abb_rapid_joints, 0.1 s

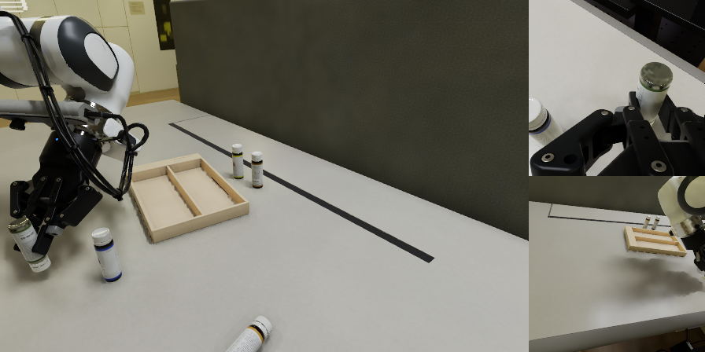R joints -15 41 26 -118 -39 99 -3, 367 -37 59, -60 -52 -61, -65 76 -1, 24. Camera 385 -513 334, 57 69 -44, 77 -64 -1
MoveAbsJ [-15.0,40.8,25.6,-117.9,-38.6,99.5,-3.3], vmax, fine, tool0;
g_MoveTo 24.3;

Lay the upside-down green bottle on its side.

MoveAbsJ [-22.7,29.2,29.2,-131.6,-40.0,115.2,-7.7], vmax, fine, tool0;
g_MoveTo 0.2;
